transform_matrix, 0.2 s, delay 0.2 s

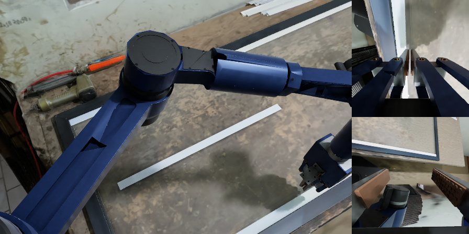R 237 -501 324, 55 7 -83, 51 -81 28, 75. L 275 -46 52, 0 0 -100, 85 53 0, 3. Camera 9 241 754, 54 7 -84, 7 -100 -4
right matrix: 0.655 0.514 0.554 0.237 0.579 -0.812 0.070 -0.501 0.486 0.275 -0.830 0.324; gripper: 0.075
left matrix: -0.530 0.848 -0.004 0.275 0.848 0.530 -0.003 -0.046 0.000 -0.005 -1.000 0.052; gripper: 0.003

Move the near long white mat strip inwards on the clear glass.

right matrix: 0.655 0.514 0.554 0.238 0.578 -0.813 0.070 -0.502 0.487 0.274 -0.829 0.325
left matrix: -0.531 0.848 -0.003 0.263 0.848 0.531 -0.002 -0.067 0.000 -0.004 -1.000 0.042; gripper: 0.004
